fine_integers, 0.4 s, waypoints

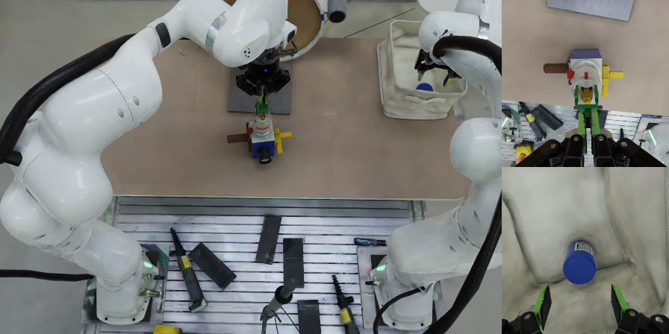R 527 -494 127, -1 0 -100, -26 -97 0, 69. L 364 10 262, -6 -1 -100, 14 -99 0, 7. Camera -245 18 1165, 42 2 -91, 2 -100 -1
52700,-49368,12737,31142,-4043,-85,6925,36435,985,26165,31277,2176,-929,749

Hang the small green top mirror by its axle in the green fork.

52708,-49365,12742,31146,-4031,-83,6957,36469,1201,25759,31300,2235,-855,49
